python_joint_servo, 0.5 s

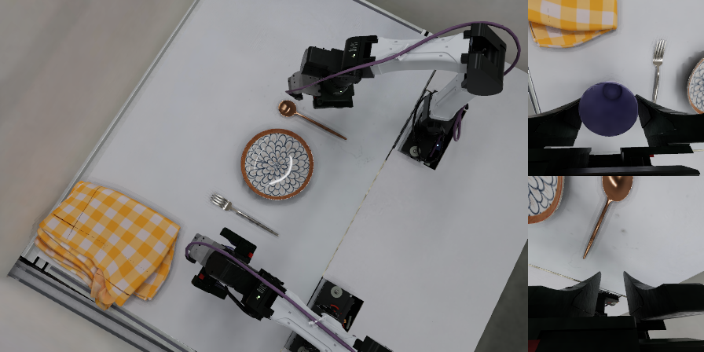R joints 20 89 65 -57 -2 -15, 253 -213 99, 13 10 -99, 58 -81 0, 44. L joints -2 67 38 -21 -2 -1, 289 300 94, 63 1 -77, 1 -100 -1, 95. Camera 201 229 1224, 10 -14 -98, -86 -51 -1
right.servo_j([0.355, 1.549, 1.138, -0.993, -0.033, -0.261])
right.gripper.move(0.044)
left.servo_j([-0.033, 1.176, 0.658, -0.361, -0.026, -0.025])
left.gripper.move(0.095)

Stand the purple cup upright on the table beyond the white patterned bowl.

left.servo_j([-0.022, 1.179, 0.643, -0.326, -0.016, -0.027])
left.gripper.move(0.067)
